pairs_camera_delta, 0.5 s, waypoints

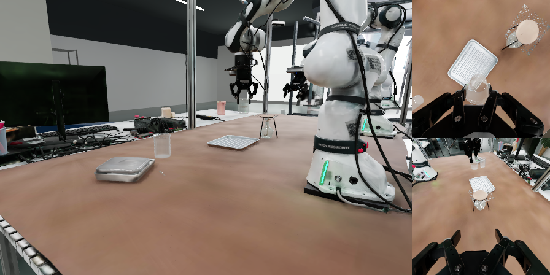R 525 -248 1562, -50 83 -25, -64 -16 75, 87. L 186 -174 1242, 3 97 23, 100 -5 9, 54. Camera 310, 0 -98 -21

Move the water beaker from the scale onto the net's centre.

R: position x=+0 y=+0 z=+0 grip=+1 | L: position x=+135 y=-42 z=+152 rotation rx=-1.1 ry=+2.3 rz=+2.1 grip=-40
